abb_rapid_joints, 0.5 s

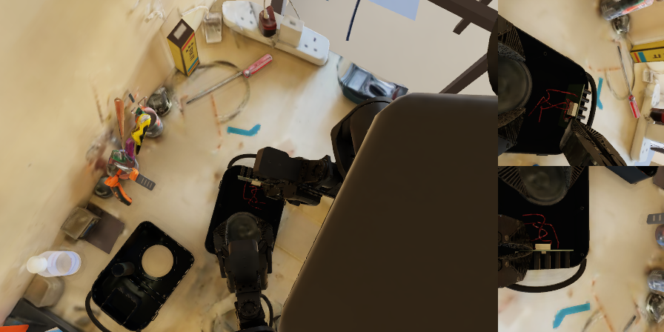R joints 30 -23 27 -123 -29 50 -30, 202 -113 68, 44 12 -89, 27 -96 0, 2. L joints 23 23 -36 -100 -9 15 -12, 212 -18 47, 43 -61 -66, -82 -58 0, 59. Camera 167 32 995, 9 -17 -98, -87 -50 0
T_ROB_R: MoveAbsJ [29.6,-23.0,27.0,-122.6,-29.2,49.8,-29.9], vmax, fine, tool0;
T_ROB_R: g_MoveTo 1.8;
T_ROB_L: MoveAbsJ [23.3,22.7,-35.6,-99.8,-9.1,15.1,-11.8], vmax, fine, tool0;
T_ROB_L: g_MoveTo 59.4;

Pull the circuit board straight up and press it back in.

T_ROB_R: MoveAbsJ [29.2,-22.8,27.5,-121.1,-28.7,48.7,-29.5], vmax, fine, tool0;
T_ROB_R: g_MoveTo 0.0;
T_ROB_L: g_MoveTo 58.8;
